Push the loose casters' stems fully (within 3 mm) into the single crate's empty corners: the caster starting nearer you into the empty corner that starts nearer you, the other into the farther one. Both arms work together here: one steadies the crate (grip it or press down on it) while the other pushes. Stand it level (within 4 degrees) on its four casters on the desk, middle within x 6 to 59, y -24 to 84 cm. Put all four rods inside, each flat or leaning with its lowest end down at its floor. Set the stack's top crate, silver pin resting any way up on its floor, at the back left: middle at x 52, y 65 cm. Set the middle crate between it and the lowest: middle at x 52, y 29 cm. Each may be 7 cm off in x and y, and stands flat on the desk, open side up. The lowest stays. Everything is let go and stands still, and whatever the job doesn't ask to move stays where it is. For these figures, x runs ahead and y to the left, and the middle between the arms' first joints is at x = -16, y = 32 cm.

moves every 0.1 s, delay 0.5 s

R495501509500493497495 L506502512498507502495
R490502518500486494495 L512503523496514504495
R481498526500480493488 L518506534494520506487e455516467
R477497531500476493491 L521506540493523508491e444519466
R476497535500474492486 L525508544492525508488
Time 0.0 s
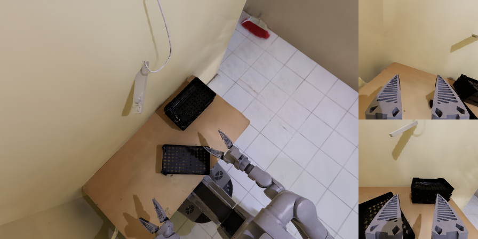C577 R545774285433537564569499573119e648733160 L455772188430535562555471578120e584732088

R477497536500474491492 L525508542492526508493
R478497537501474491487 L524509539492525508489
R480497538501475490492 L523510538492525509493
R482497539502475490487 L524511536492525509490
R481497538502474490492 L524512535492525509495
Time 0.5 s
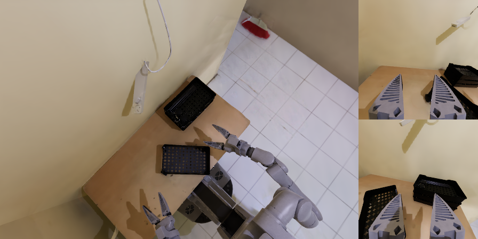C577 R541777295422547541544494590102e649755190 L462774202447536577577483561102e568738078

R483496540501474491486 L524513534492525509492
R484492544502475491492e468439584 L523514532492525509495
R483490548503476491487e449447575 L523514531492524509493
R483486554505477492492 L521515530492524510500
R472497547504475493488e419441566 L520516528493524510495
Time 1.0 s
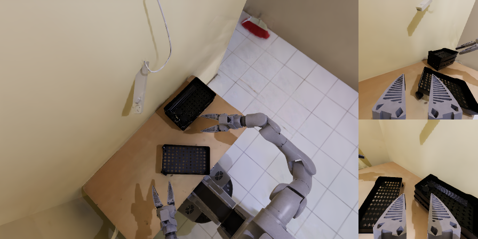C577 R531780309421561503498493600079e648752245 L475779221479542588597500523084e536747075

R466508548504472492494e396422565 L518516527493524510500
R468514541505477493500e401433552 L518513528493524511495
R474518543508481493500e408443542 L515511529494524511500
R485506550512485493500e424444535 L513510530495523511496
R493493553514489494500e442448528 L513509532495523511500
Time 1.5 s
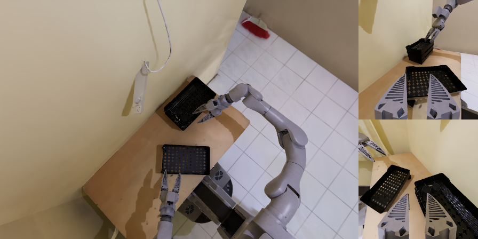C577 R523787318436571472460500592056e632734276 L491788236512553584597512479073e500748085

R498482553515492496500e459453522 L515507534496523510495
R500478547513496497500e474463515 L515505536496523510500
R497477534509499500500e486476509 L518507535496524509495
R491481515504500503500 L521507536496524509500
R496494503 L523508535495524509500e491468584
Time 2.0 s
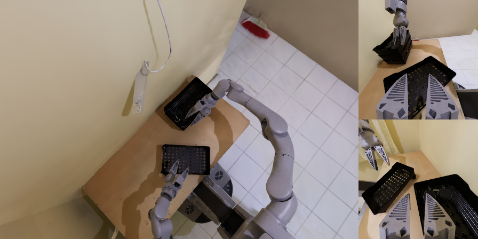C577 R513800315444570456444508583050e612728286 L506800247537568564576518438066e473742110

R498497501 L525508535495525508500e500460586
R498498501 L519505537496524508494
R498498501 L523507535496524508494
L522507527496520507500
L520505522497516505500e535466558
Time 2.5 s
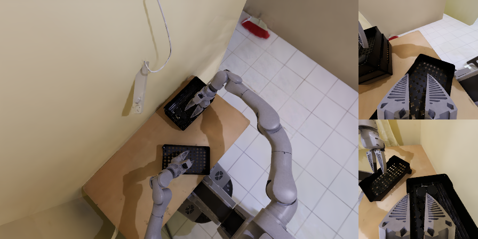C577 R513795328449577462440500580050e603717291 L518810260548580536541516410058e464737147

Re499494502 L511502513499508503500e520475533
Re499494502 L501494511501502502500
R497494503 L500497503
hold
R504505499
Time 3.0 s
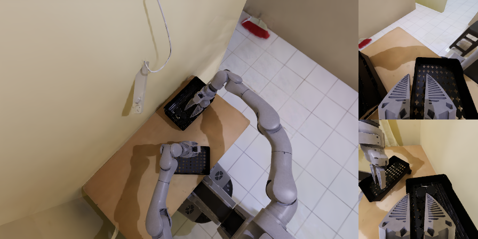C577 R513795328449577462441500580050e603717291 L529817273547588509502509400051e472723183

R504505500
hold
hold
R499498499
hold
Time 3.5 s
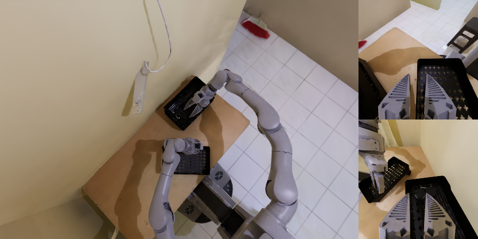C577 R512794328448576462440499580050e603715291 L531816276546589507497509400051e476717190

hold
hold
hold
R499502504502499495500
R498504506504497489500
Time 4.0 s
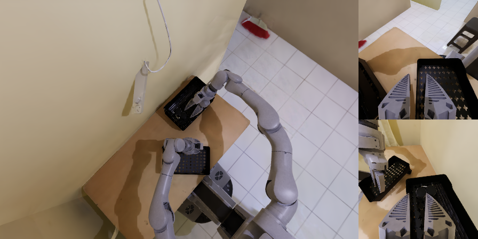C577 R513795328449577462440500580050e603715291 L531816276546589506498508400051e476717190

R497504507506496486493
R496503507507496485493e468484502
R496504507506496486493
R490499507506497488500
R488503503504497493500
R488509497502498497500
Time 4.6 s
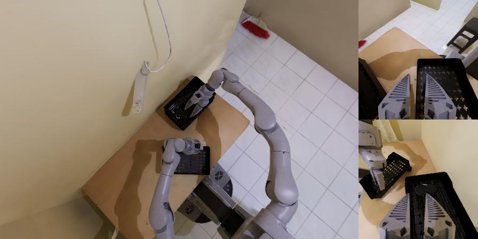C577 R513796330457583464439503579049e598714291 L531816276546589506498508400051e476717190

R494513494
R498514492
R499509494
R500506494e499500500
R501504493
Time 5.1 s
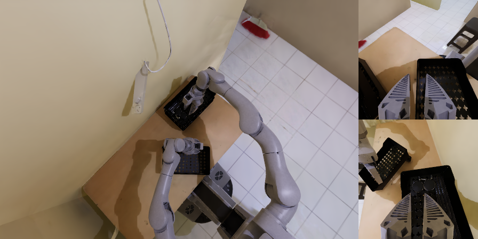C577 R511800333475592471437507577040e584708291 L531816276546589506498508400051e476717190

R504502494
R505500495
R505500496e507485504
R504500498e502489502
R496495499
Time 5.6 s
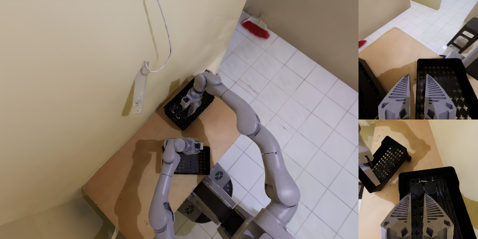C577 R509804330476592470436508577040e583709290 L531816276546589506498508400051e476717190

R497491501499499501500
R501487505499500502500
R500491501497500508505
R498493498495500514505
R500497498495500515507
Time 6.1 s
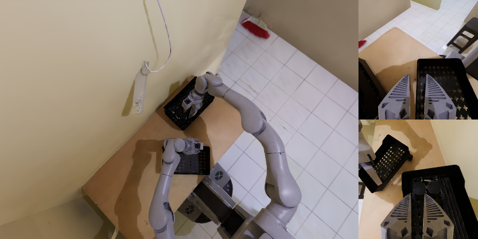C577 R511804328476593471437508577040e588705292 L531816276546589506498508400051e476717190

R503501498495500513505
R503503498497500507500
R505506498
R502503498
R501502498
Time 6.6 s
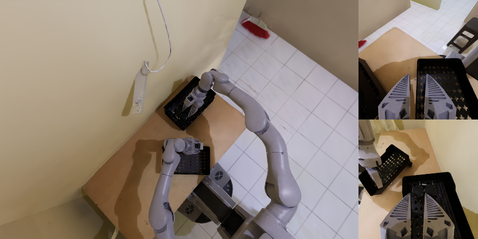C577 R509798328464587467436503576044e591706292 L531816276546589506498508400051e476717190

R501501497
R500501497
R501501498
hold
hold
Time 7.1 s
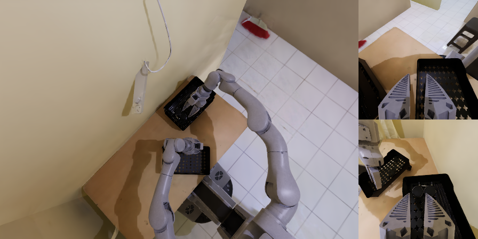C577 R510798329456582464436499577047e595710292 L531816276546589506498508400051e476717190

R499506497 L505511500
R497510496 L511522500500501499500
R496512495500499501500 L516529500501502499493
R495511496 L517529501501502499493e516502512
R494510497 L515525500500501500491e516498512
R493508497 L510517505501501500495
R493507497 L511514504501501500491
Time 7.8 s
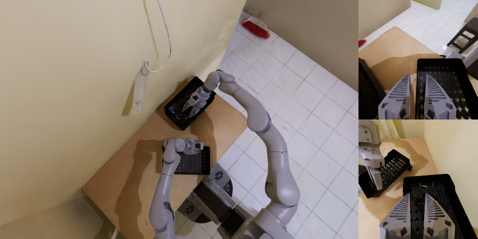C577 R509800328456582463436500576047e595711292 L532819276546589506498508400051e477718191

R494507497 L512515501501501499494
R495505498 L508511500
R496503499 L505507500e506496505
R497501499 L503503500e504494505
R500500500 L500500500500500500500
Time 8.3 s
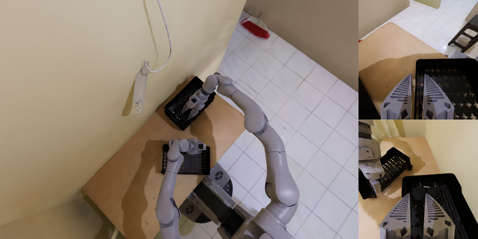C577 R508805325456582463435500576047e593714291 L538831276546589506497508400037e484720196

L500500500
hold
hold
hold
hold
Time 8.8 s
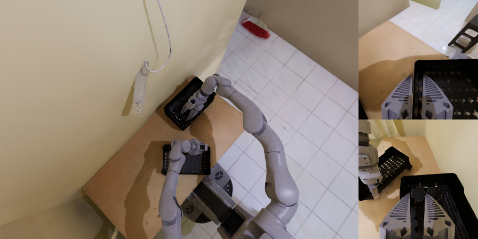C577 R507807325456582463435499576047e593715291 L541835275547588505497508400032e487721197

R498499501 L500500502
R497498501 L499500504
R497498501500500500474 L500500503501500500469
R498499500500500500474 L500500502501500500469
R498500499500500500480 L499500500500500500483
R499500499500500500480 L499500501500500500483
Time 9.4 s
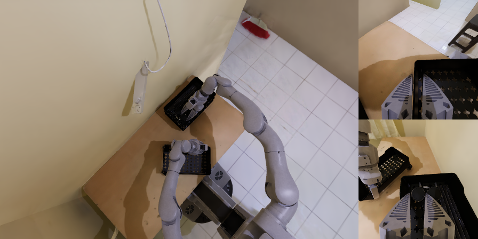C577 R507807325456582463435499576047e593715291 L541835275547588505497508400032e487720197

R500500501500501500480 L500500500500501500483
hold
hold
hold
hold
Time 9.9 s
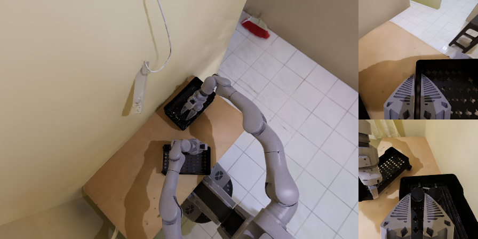C577 R506806324456582463435499576042e592715291 L541835276547588506497508400018e488720198

R501493501 L491482499499496497490
R502485502 L483464499498492494490
R502480503 L468448500497487491490
R502479503 L462440499496485490490
R502478502 L456442501495481488490
R503478502 L456445505495479486490e466479471
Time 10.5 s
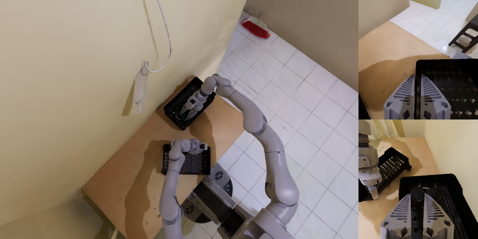C577 R506806325456582463435499576042e593714291 L541834276548588506497508400018e487719197

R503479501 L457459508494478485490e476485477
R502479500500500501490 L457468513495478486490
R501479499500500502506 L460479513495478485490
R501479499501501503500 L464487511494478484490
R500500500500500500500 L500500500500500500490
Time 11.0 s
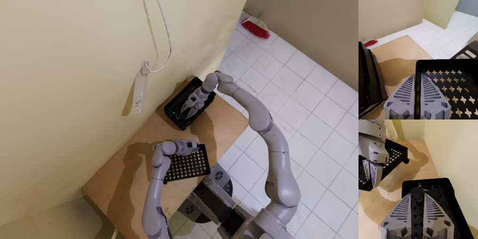C577 R506796326455582463435499576037e596708293 L528808276562577514522500402018e469713185

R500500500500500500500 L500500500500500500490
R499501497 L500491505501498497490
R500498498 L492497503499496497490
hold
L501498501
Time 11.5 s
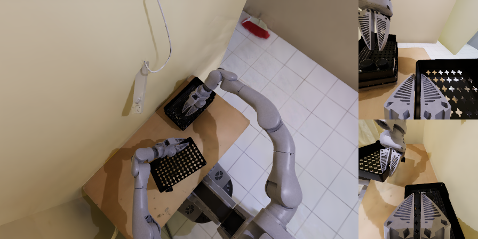C577 R507788326453581464436497577020e601702293 L511796281571564530550484415018e462712176

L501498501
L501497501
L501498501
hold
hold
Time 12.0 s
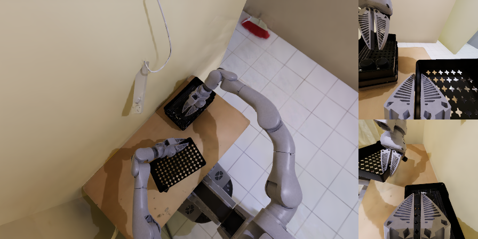C577 R506787325453581464436497577020e601702293 L510795281571563531551484415018e462712176

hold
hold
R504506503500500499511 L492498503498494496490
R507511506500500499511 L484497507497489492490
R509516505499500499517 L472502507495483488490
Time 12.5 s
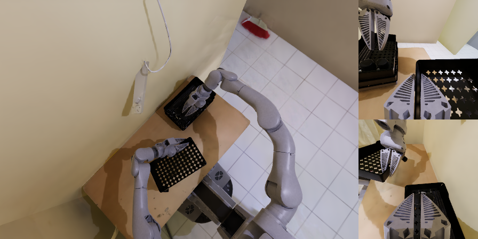C577 R507788325453581464436497577020e601702293 L511795281572562531551484415018e462712176

R508516504499500499512 L468504507494480485490
R508515504499500499516 L466507504494479485490
R507514504499500499511 L466508503494479485490
R503509501499500500506 L467510500493479484490e495513480
R500504497 L467512498493479484490
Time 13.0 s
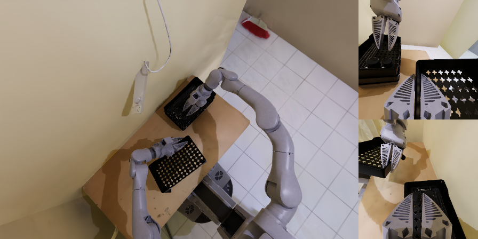C577 R509790328454582465436498577031e600704293 L507793283573557537557478421018e462713175

R498500496 L467514495493480485490
R497500497 L469514492494480485490
R497499498 L472516490494480485490
R497499498 L474518487493480484490
R498499499 L476520485493480484490
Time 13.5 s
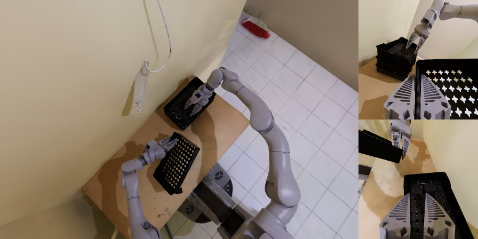C577 R513796331456583465437499577049e597709292 L492793287570541559571453448018e460720166

L478521483493480484490
L481522481493480484490
L484523480493480484490
L487524478493480484490
L489524477493480484490e520525457
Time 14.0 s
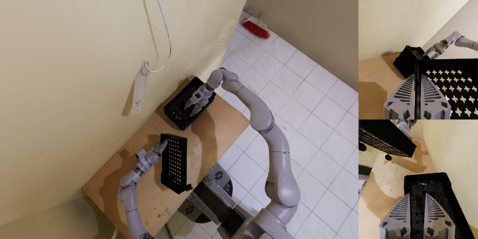C577 R512796330455582464437499577049e598709292 L477796285554529579568430479018e459729151

L491523477494481485490e523524458
L497526477494481484490
Re498495501 L499522480495484487490
Re498494501 L500517484496488490490
R496496503 L500510491498494495490
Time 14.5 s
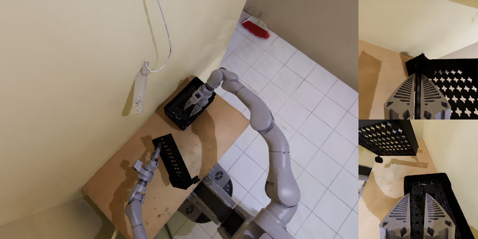C577 R512796330455582464437499577049e597709292 L466802278531525592548413508018e463739132

R499499502 L500505496
R503502501 L497501498
R502501501 L497500499
L497500499
L498501500
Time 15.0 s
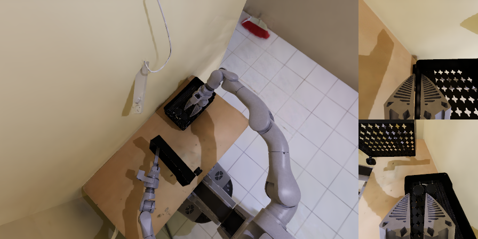C577 R512796329455582464436499577049e597708293 L464810271512528595523406524018e472746117

hold
hold
hold
hold
R496508496
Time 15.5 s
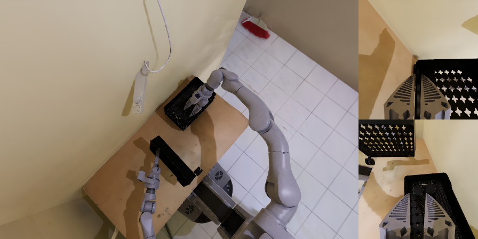C577 R512796330455582464436499577049e597708293 L464811270511528595523406525018e473747116

R491515491
R492518488499499499500
R495517489e493509498
R495515491
R498516493
R498516493
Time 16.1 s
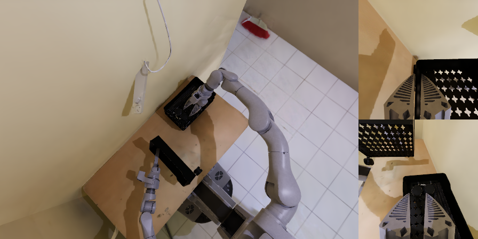C577 R510797330454582465437498577049e597708293 L464811270511528595523406525018e473747116

R498514494
R499510495
R500508496
R501506497
R502504498
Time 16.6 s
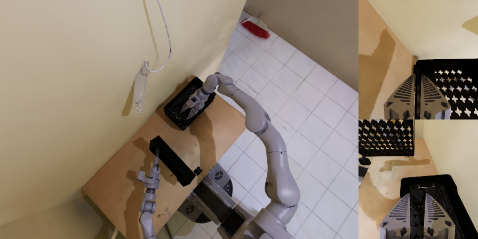C577 R507803326455582464436499577049e595711292 L464811270511528595523406525018e473747116

R502503499500499500472
R502503498500499500472
R503503497499500499479
R503503497499500499479
R503503499500500499479
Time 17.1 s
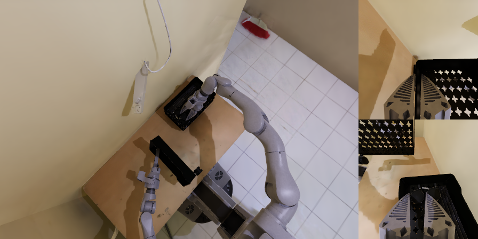C577 R506806325455582464436499577049e594712292 L464811270511528595523406525018e473747116

R503503499
R503503499
R504503500
R504503500
R504503501
